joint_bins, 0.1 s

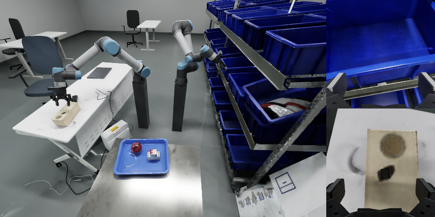R joints -229 -45 73 -133 -70 -51, 692 -716 103, 43 3 -90, 9 -100 0, 85. L joints -143 -117 153 -172 -56 -28, 108 672 259, 14 81 -57, 98 -17 -1, 85. Camera 1552 232 845, -78 -10 -62, -12 99 0

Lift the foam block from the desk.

128 128 128 128 128 128 255 128 128 128 128 128 128 255
